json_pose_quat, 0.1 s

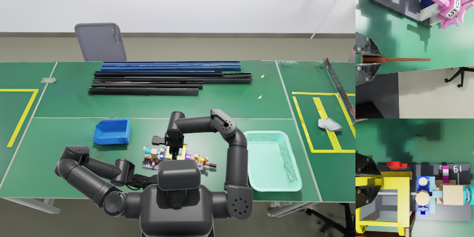R 353 17 154, -3 0 -100, 99 -16 -3, 18. L 165 68 77, -3 -67 -74, -100 1 2, 16. Camera -161 -12 1384, 54 1 -84, 1 -100 -1
{"right": {"position": [0.353, 0.017, 0.154], "rotation": [0.009, -0.761, -0.649, 0.011], "gripper": 0.018}, "left": {"position": [0.165, 0.068, 0.077], "rotation": [0.264, 0.658, -0.661, 0.246], "gripper": 0.016}}

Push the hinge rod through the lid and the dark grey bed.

{"right": {"gripper": 0.000}, "left": {"position": [0.189, 0.112, 0.113], "rotation": [0.259, 0.656, -0.663, 0.253], "gripper": 0.000}}
